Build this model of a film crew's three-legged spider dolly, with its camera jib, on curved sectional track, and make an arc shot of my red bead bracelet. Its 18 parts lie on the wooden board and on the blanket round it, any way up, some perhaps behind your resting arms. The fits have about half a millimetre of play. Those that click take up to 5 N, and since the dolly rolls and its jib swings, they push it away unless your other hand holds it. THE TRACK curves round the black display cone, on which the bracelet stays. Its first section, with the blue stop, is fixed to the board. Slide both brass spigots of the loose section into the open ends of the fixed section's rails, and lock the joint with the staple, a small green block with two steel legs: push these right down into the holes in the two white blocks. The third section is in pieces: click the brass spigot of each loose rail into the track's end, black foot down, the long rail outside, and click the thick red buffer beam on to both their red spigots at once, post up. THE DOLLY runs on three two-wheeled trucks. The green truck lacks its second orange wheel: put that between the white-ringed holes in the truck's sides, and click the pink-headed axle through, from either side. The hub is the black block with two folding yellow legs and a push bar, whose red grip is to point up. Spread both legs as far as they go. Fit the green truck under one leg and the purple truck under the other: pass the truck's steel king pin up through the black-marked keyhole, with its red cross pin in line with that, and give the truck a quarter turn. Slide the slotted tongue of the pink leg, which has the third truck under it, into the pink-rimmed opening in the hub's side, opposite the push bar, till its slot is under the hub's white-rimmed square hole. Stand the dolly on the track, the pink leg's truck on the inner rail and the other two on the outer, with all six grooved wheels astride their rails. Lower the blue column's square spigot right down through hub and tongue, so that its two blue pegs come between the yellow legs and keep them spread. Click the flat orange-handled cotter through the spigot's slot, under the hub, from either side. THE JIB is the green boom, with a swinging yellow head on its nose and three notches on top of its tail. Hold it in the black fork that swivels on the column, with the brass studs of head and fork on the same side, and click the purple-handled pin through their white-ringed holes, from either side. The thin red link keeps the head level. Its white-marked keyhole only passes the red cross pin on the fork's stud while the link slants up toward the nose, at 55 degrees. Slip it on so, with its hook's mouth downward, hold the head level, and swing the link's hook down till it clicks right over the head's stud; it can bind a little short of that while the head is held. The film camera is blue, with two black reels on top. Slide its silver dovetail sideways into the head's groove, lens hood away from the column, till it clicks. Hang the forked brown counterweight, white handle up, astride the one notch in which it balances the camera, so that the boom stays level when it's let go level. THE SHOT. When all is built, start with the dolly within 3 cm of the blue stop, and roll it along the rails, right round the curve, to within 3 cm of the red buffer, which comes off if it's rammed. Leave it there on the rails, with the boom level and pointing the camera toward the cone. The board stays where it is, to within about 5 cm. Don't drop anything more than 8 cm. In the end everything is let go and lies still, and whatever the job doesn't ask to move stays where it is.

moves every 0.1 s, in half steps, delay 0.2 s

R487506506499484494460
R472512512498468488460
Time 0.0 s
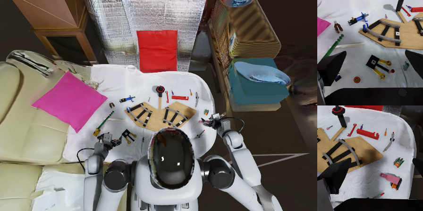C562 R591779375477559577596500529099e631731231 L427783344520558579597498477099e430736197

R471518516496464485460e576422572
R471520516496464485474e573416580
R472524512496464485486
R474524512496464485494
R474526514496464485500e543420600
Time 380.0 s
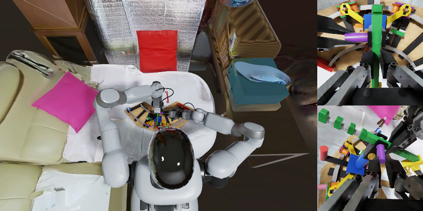C562 R508797389416546530505452587014e632720315 L502801395503600499400503505013e434681351

R508510503
R510512504
R510510504
R510510504
R531498497
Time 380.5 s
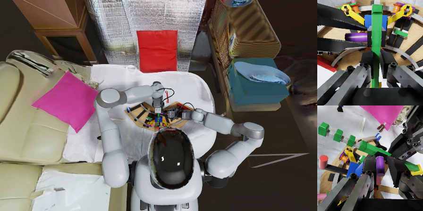C562 R506795388415544528504451587021e633719314 L503801395504600499400504505013e434682351

R552484488
R567468484
R566460482
R542476490
R516498498
R504508499
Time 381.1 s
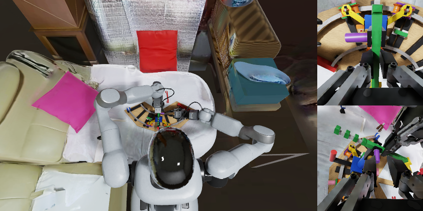C562 R518787384415544529505451587021e639714307 L503801395504600499400504505013e434682351

R508510499
R508510499
R508510501
R508510501
R508510501
R508510501
R508510501
R508510501
R508510501
R508508501
R506506501
R502504500
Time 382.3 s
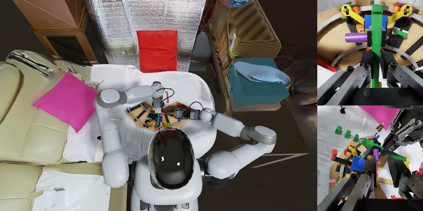C562 R519787384415544529504452587021e640713307 L503801395504600499400504505013e434682351

hold
hold
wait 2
L498504498486502502490
L499506496471502502490
L501508506467500503490
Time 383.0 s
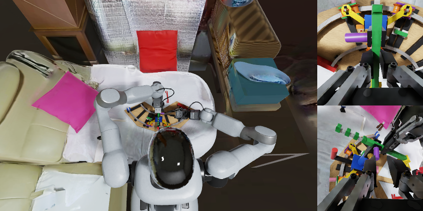C562 R519788384415545529504452587021e640713306 L503801393503600491400504506013e435690351

L505506505477494505490e483702489
L509506497484490500490e485668481
L507502497490492496490e496584485
L504502501
hold
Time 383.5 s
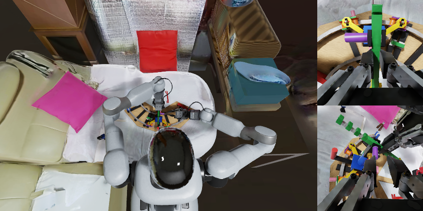C562 R519788384415545529504452587021e640713306 L503802393500597477400501502013e436709351

hold
hold
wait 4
L502500500500500500514
L502500500500500500514
L500500500500500500512
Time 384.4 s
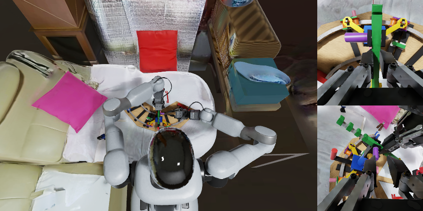C562 R519788384415545529504452587021e640713306 L503802393501597476400501502014e436711350

hold
hold
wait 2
L500476502516500498500
L500454502531500499500
L507438497535504495500
